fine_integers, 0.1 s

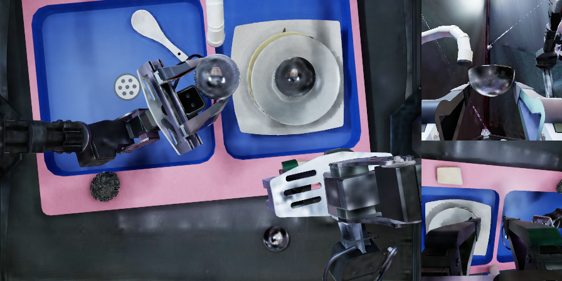R -52 -121 291, -4 20 -98, -17 96 20, 26. L 78 -9 256, 37 -72 58, -89 -46 0, 52. Camera -2 0 859, -1 -1 -100, 0 -100 1
-5173,-12073,29107,2762,-30950,-3202,2614,7760,-929,25646,9574,-5809,18658,5240

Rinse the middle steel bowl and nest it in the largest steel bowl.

-5165,-12075,29100,2773,-30945,-3192,2746,11004,-855,24118,9924,-5538,19160,4708
